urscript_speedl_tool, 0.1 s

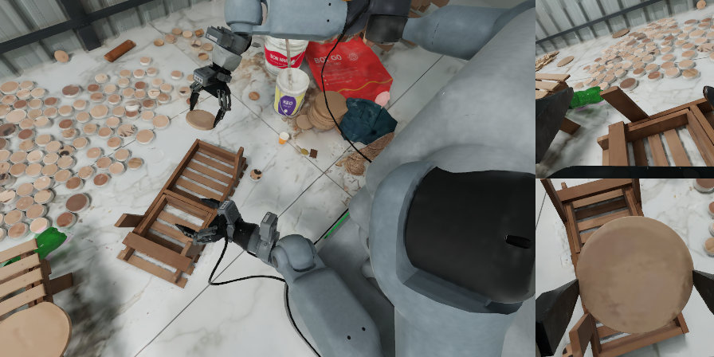R -117 598 502, -36 80 -49, -82 -2 57, 87. L -127 646 229, -90 18 39, 43 34 83, 100. Camera 933, 11 88 46, 99 -13 0

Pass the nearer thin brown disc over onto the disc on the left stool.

speedl(in_tool([0.064, -0.001, 0.095, -0.06, 0.11, 0.08]), a=5) # right
rq_move(67) # right
speedl(in_tool([0.070, 0.128, 0.040, -0.24, 0.10, 0.15]), a=5) # left
rq_move(0) # left
